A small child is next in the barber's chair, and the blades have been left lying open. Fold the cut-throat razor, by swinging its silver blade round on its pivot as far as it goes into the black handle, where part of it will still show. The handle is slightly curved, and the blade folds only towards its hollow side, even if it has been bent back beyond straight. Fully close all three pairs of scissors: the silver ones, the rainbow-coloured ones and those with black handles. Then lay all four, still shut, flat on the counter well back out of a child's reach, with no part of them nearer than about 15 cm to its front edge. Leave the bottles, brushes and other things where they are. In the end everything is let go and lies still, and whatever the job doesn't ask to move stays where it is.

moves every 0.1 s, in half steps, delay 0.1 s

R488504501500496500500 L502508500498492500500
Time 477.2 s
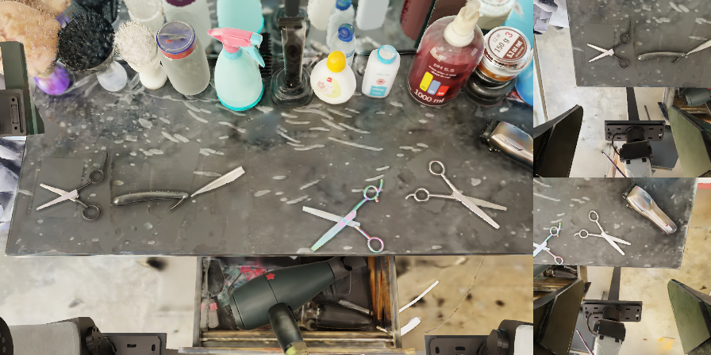C570 R587636320499589546600501501087 L408638318498590544600501502087

R474506502502492500500 L504516500496484500500
R440516508504484500500 L510544499488460499500
R411520513506476499500 L516564500484440498500
R381522515512470501500 L520590500480416496500
R371522518516468500500 L518604500477398494500
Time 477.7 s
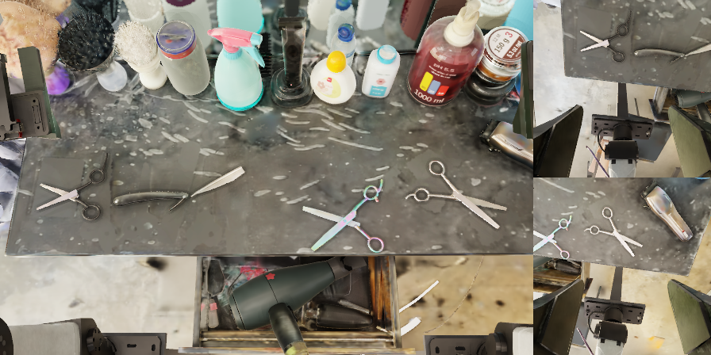C570 R576642321492590542599502514087 L411646317493594534598501518087

R365526521518468502500 L516616502479388490495
R364526527520468504500 L517624506479382488495
R364528531521468506500 L519628508481380486485
R363530535521468508500 L523628508484380481488
R359536540519468508500 L523624508488380479482
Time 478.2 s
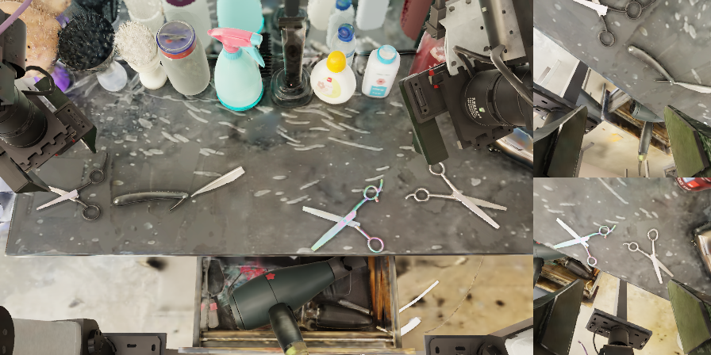C570 R546650322478588542590502544087 L416671314486599508568504574075

R355546542515466507500 L523618508492380475489
R353552542515464507500 L523604510495384470484
R353552540515462509500 L523594510499386468490
R351550536515456511500 L521574512503402472492
R347550535515452513500 L521558512503418474500
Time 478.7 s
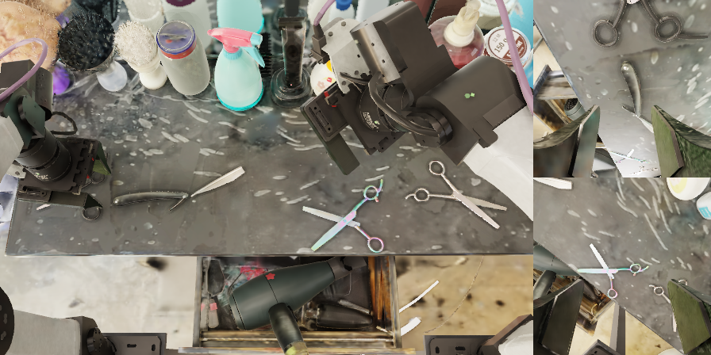C570 R518661327465585539576501565087 L422694312498600495507505600052

R342550531513446515500 L515538515504444482500
R336544530514440517500 L513528513505466487500
R330532530514434521500 L509516509501482492500
R328526531514430525500 L508508501499488492500
R334528524513424527500 L508504495495492494500
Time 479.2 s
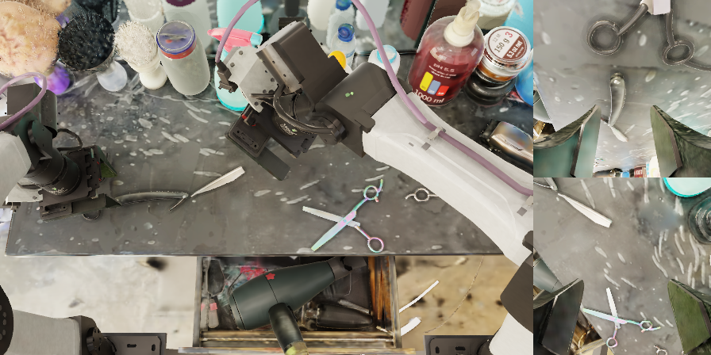C570 R490677331451583527550501586087 L424702314506600500480501598050

R341532517511418527500 L507504489493494495500
R364526509508426523500 L507504485493496495500
R386520501506434520500 L507504485491496495500
R420508488503454514500 L507504485491498495500
R446504481499470508500 L505504487494498497500
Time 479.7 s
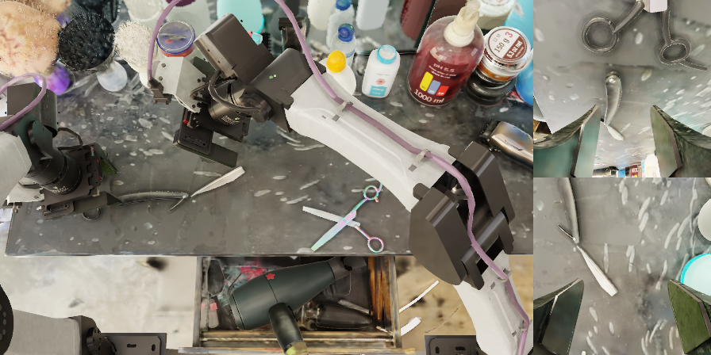C570 R464685338435576509513500599087 L425702315507600501478501597050

R472504477496482504500 L503502488494500497500
R482502482496488502500 L501500488
R488504483496490502500 L501500488
R491504485496492500500 L501500490
R491504485494492501500 L499500492
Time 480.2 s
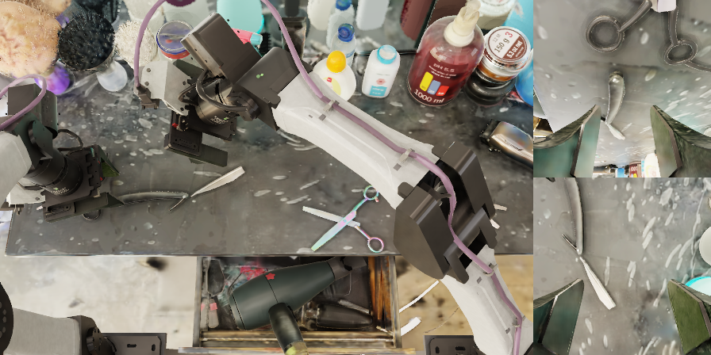C570 R460685337433574505506499600087 L425702314509600499477503597050

R491504485494492501500 L500500496
R491504487496492500500
R495504488496494500500
R497502492
hold
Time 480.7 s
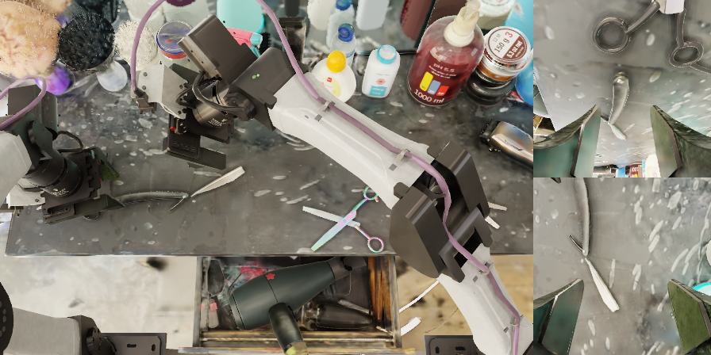C570 R459685335433574501502501600087 L425702313509600498477504597050

hold
hold
hold
hold
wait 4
R504526502502502500460 L502514496502500502493
